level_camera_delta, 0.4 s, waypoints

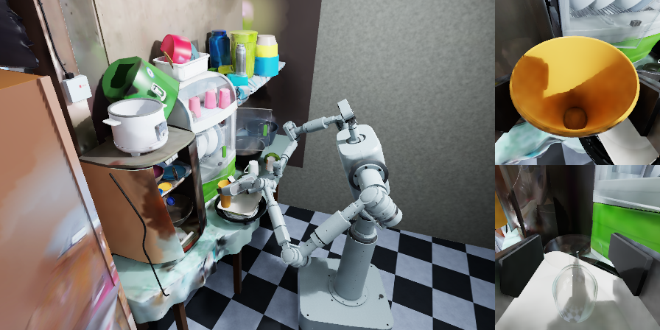R -99 1066 1452, -94 18 -28, -28 0 96, 73. L -122 945 1305, -57 53 62, 73 0 68, 76. Base. Camera 1238, 0 52 85, 100 0 0

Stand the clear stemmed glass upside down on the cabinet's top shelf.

R500500500500500500486 L500500500500500500496
